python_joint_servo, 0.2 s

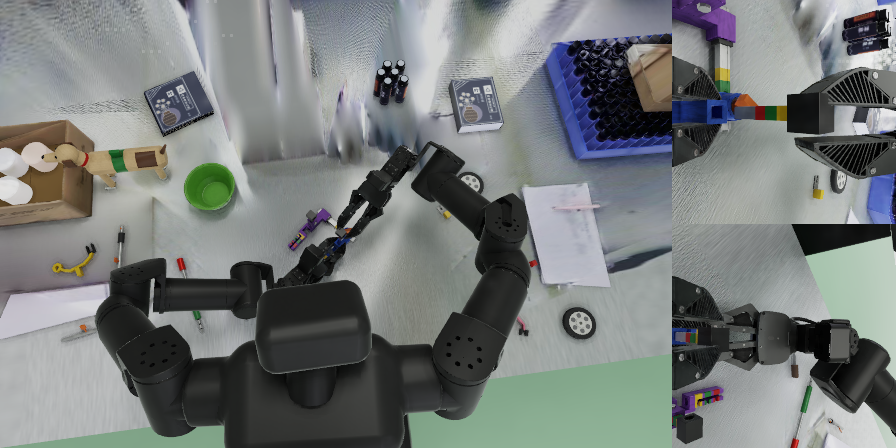R joints -64 -38 88 -64 -41 -31 88, 356 -67 152, -61 61 -51, 70 72 3, 23. L joints -49 41 -107 -113 56 1 41, 345 -55 46, 62 -60 -50, -70 -72 -1, 20. Camera 43 -41 1224, 30 -1 -96, -4 -100 -1
right.servo_j([-1.119, -0.662, 1.543, -1.124, -0.717, -0.545, 1.542])
right.gripper.move(0.023)
left.servo_j([-0.856, 0.718, -1.874, -1.976, 0.979, 0.013, 0.709])
left.gripper.move(0.020)

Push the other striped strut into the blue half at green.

right.servo_j([-1.099, -0.641, 1.541, -1.100, -0.731, -0.550, 1.551])
right.gripper.move(0.000)
left.gripper.move(0.000)
